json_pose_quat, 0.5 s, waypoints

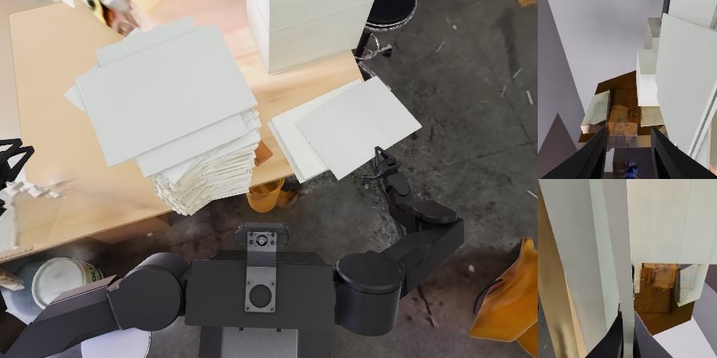R 486 -381 47, 93 37 -3, 3 2 100, 5. L 256 481 565, 56 -83 0, 0 0 -100, 34. Camera 0 -14 1223, 30 1 -95, 3 -100 0
{"right": {"position": [0.486, -0.381, 0.047], "rotation": [0.391, 0.401, 0.597, 0.574], "gripper": 0.005}, "left": {"position": [0.256, 0.481, 0.565], "rotation": [0.206, -0.205, 0.677, -0.676], "gripper": 0.034}}

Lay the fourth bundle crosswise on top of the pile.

{"right": {"position": [0.490, -0.384, 0.246], "rotation": [0.394, 0.391, 0.588, 0.588], "gripper": 0.000}, "left": {"position": [0.256, 0.480, 0.565], "rotation": [0.205, -0.205, 0.677, -0.676], "gripper": 0.035}}
